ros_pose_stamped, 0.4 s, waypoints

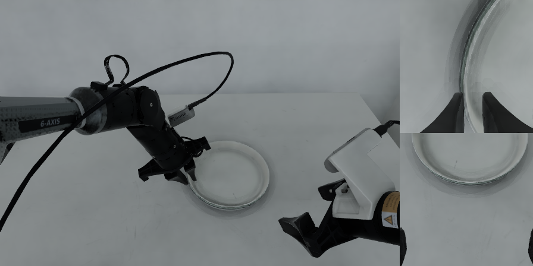R 211 -141 138, 52 37 -77, 59 -81 1, 87. L 335 51 52, 10 -34 -94, 28 -89 35, 12. Camera 0 26 510, 71 0 -70, 0 -100 0
right_pose: {position: {x: 0.2108, y: -0.1407, z: 0.1380}, orientation: {x: -0.893, y: -0.291, z: -0.327, w: 0.102}}
right_gripper: {position: 0.0870}
left_pose: {position: {x: 0.3352, y: 0.0514, z: 0.0518}, orientation: {x: 0.973, y: 0.149, z: 0.022, w: 0.177}}
left_gripper: {position: 0.0116}

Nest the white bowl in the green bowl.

right_pose: {position: {x: 0.2111, y: -0.1408, z: 0.1380}, orientation: {x: -0.894, y: -0.290, z: -0.326, w: 0.103}}
right_gripper: {position: 0.0877}
left_pose: {position: {x: 0.3034, y: 0.0817, z: 0.1176}, orientation: {x: 0.981, y: 0.025, z: 0.116, w: 0.156}}
left_gripper: {position: 0.0504}
